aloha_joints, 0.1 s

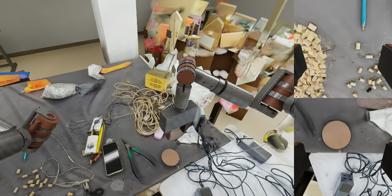R joints -19 77 32 -85 67 113 48, 520 -125 178, -1 0 -100, 44 -90 0, 72. L joints -143 -87 31 -106 55 127 55, 466 666 150, 1 2 -100, 33 -94 -1, 71. Torso joints 503. Base. Camera 152 0 691, 76 -1 -65, -2 -100 -1
[-2.504, -1.519, 0.549, -1.845, 0.959, 2.212, 0.954, 0.99, -0.336, 1.352, 0.564, -1.477, 1.177, 1.967, 0.842, 1.00, 0.503, 0.000, 0.000, 0.000]

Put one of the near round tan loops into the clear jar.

[-2.507, -1.494, 0.494, -1.863, 0.988, 2.207, 1.011, 1.00, -0.336, 1.352, 0.564, -1.477, 1.177, 1.967, 0.842, 1.00, 0.503, 0.000, 0.000, 0.001]
